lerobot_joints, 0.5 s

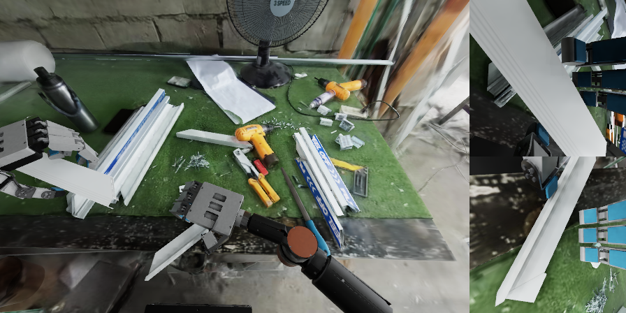R joints 140 -83 27 64 -42 21 -96, 435 -75 23, 3 9 -100, -81 -58 -7, 53, tips -99 -59 140, -110 -128 142, -82 -141 138, -57 -160 136. L joints -125 -63 -86 93 -92 -56 -131, 523 259 169, 8 -7 -99, 92 -39 10, 37, tips -103 49 143, -110 133 142, -73 132 134, -27 109 93. Camera 290 -193 582, 59 3 -81, 2 -100 -2
{"right_j1.pos": 140.0, "right_j2.pos": -83.0, "right_j3.pos": 27.3, "right_j4.pos": 64.4, "right_j5.pos": -42.5, "right_j6.pos": 20.9, "right_j7.pos": -96.1, "right_grip.pos": 38, "right_thumb_x.pos": -99.4, "right_thumb_y.pos": -59.4, "right_thumb_z.pos": 139.6, "right_index_x.pos": -110.5, "right_index_y.pos": -127.8, "right_index_z.pos": 142.1, "right_middle_x.pos": -81.9, "right_middle_y.pos": -141.2, "right_middle_z.pos": 137.9, "right_ring_x.pos": -57.1, "right_ring_y.pos": -160.5, "right_ring_z.pos": 135.9, "left_j1.pos": -125.1, "left_j2.pos": -63.4, "left_j3.pos": -85.8, "left_j4.pos": 92.6, "left_j5.pos": -92.3, "left_j6.pos": -56.4, "left_j7.pos": -130.8, "left_grip.pos": 25, "left_thumb_x.pos": -102.8, "left_thumb_y.pos": 49.0, "left_thumb_z.pos": 143.5, "left_index_x.pos": -110.3, "left_index_y.pos": 133.1, "left_index_z.pos": 141.7, "left_middle_x.pos": -73.0, "left_middle_y.pos": 131.6, "left_middle_z.pos": 134.0, "left_ring_x.pos": -26.9, "left_ring_y.pos": 108.7, "left_ring_z.pos": 92.9}

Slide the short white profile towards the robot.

{"right_j1.pos": 139.1, "right_j2.pos": -83.5, "right_j3.pos": 28.0, "right_j4.pos": 63.5, "right_j5.pos": -42.3, "right_j6.pos": 21.5, "right_j7.pos": -97.4, "right_grip.pos": 40, "right_thumb_x.pos": -99.5, "right_thumb_y.pos": -59.5, "right_thumb_z.pos": 139.6, "right_index_x.pos": -110.4, "right_index_y.pos": -127.7, "right_index_z.pos": 142.0, "right_middle_x.pos": -81.8, "right_middle_y.pos": -141.2, "right_middle_z.pos": 137.9, "right_ring_x.pos": -57.1, "right_ring_y.pos": -160.5, "right_ring_z.pos": 135.8, "left_j1.pos": -125.1, "left_j2.pos": -63.4, "left_j3.pos": -85.8, "left_j4.pos": 92.6, "left_j5.pos": -92.3, "left_j6.pos": -56.4, "left_j7.pos": -130.8, "left_grip.pos": 21, "left_thumb_x.pos": -102.9, "left_thumb_y.pos": 49.3, "left_thumb_z.pos": 143.3, "left_index_x.pos": -110.3, "left_index_y.pos": 133.1, "left_index_z.pos": 141.7, "left_middle_x.pos": -73.2, "left_middle_y.pos": 132.0, "left_middle_z.pos": 134.2, "left_ring_x.pos": -27.1, "left_ring_y.pos": 109.0, "left_ring_z.pos": 93.5}
